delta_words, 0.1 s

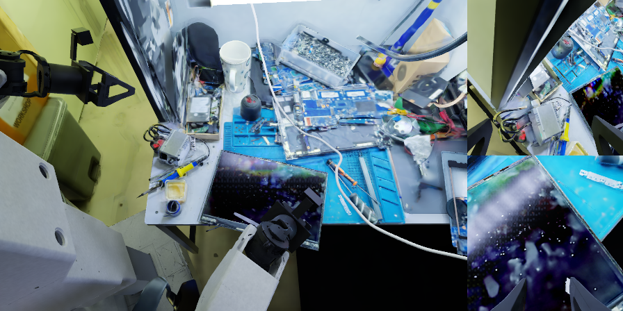R 134 724 168, 43 79 44, 68 3 -73, 38. L -270 514 422, 70 62 35, 66 -37 -66, 89. Camera 760, -3 90 43, 100 3 0

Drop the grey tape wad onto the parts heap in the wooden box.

R right 14 up 4 near 9 tipnear 1 cw 1 tipright 2 close 1
